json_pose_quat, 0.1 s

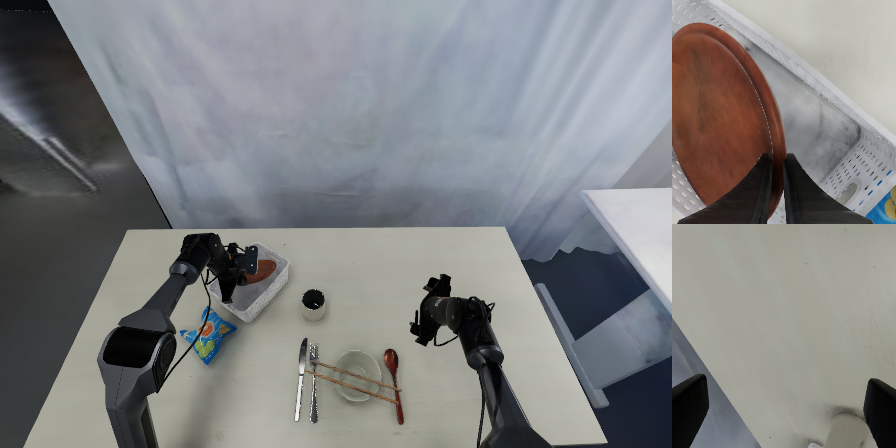R 317 -280 202, 51 8 -85, -80 42 -44, 86. L 442 188 129, 19 -23 -96, -98 -3 -18, 5. Camera -68 -34 955, 66 -4 -75, -3 -100 3
{"right": {"position": [0.317, -0.280, 0.202], "rotation": [0.247, -0.527, 0.806, -0.109], "gripper": 0.086}, "left": {"position": [0.442, 0.188, 0.129], "rotation": [0.015, 0.703, -0.696, 0.148], "gripper": 0.005}}

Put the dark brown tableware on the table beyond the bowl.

{"left": {"position": [0.440, 0.185, 0.172], "rotation": [-0.031, 0.692, -0.700, 0.171], "gripper": 0.000}}
